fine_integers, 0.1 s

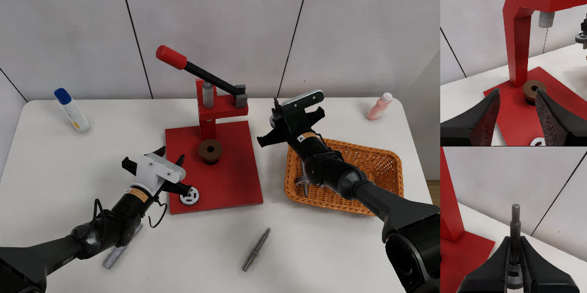R 486 -150 200, 87 27 -41, 37 -91 19, 10. L 376 109 186, 85 -41 -32, -44 -90 -3, 43. Camera 6 5 927, 47 -1 -88, -2 -100 0
48601,-14986,20046,-25119,-6628,-16785,1010,37597,10855,18649,23125,-5569,16625,4279

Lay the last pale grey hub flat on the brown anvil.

49447,-17199,22840,-25831,-8074,-16474,0,36739,10586,16438,23286,-5817,16268,5134
